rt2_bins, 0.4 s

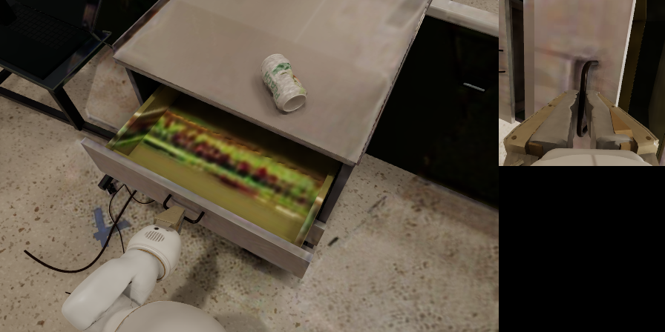R 476 41 618, 87 15 -46, 46 8 89, 3. Camera 279 -222 1330, 45 23 -86, 45 -89 0

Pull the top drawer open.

0 122 128 128 128 128 128 255
